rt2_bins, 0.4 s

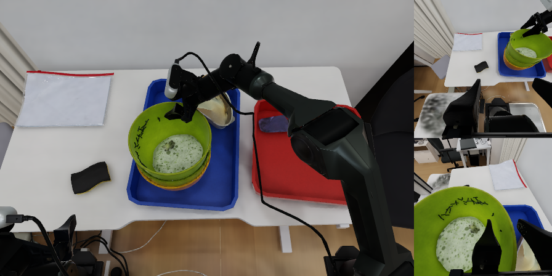R 421 109 225, 4 73 -68, 100 -8 -3, 56. L 91 306 363, 71 3 -70, 0 -100 -3, 100. Camera 7 17 849, 45 -1 -89, -1 -100 0

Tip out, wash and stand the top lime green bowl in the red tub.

0 128 128 128 128 128 128 113 128 128 128 128 128 128 0
